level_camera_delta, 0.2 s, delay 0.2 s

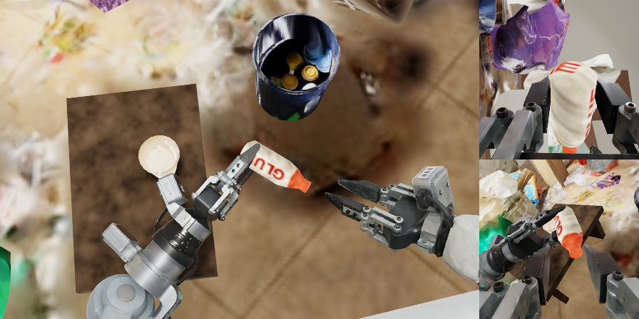R 132 826 210, -78 41 47, 62 43 65, 33. L 23 885 281, 65 -16 74, -14 -99 -9, 35. Camera 1175, 0 96 29, 100 0 0

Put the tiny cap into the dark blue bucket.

R490520500501502507499 L497507495490500489465
